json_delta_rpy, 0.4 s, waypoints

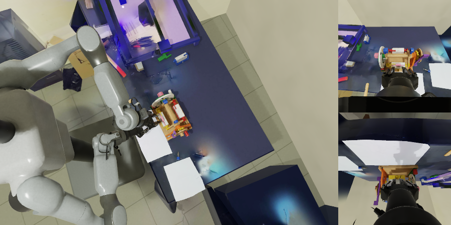R 470 -40 96, 86 9 -50, -10 99 0, 19. L 504 -37 160, 49 6 -87, 12 -99 0, 35. Camera 461 -308 1344, 9 23 -97, 93 -36 0

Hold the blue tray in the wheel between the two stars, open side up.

{"right": {"position": {"x": -2.9, "y": -1.4, "z": 0.5}, "rotation": {"roll": -0.1, "pitch": 0.0, "yaw": 0.1}, "grip": 0.20}, "left": {"position": {"x": -1.6, "y": -1.0, "z": 1.8}, "rotation": {"roll": 0.0, "pitch": 0.0, "yaw": -0.2}, "grip": 0.38}}
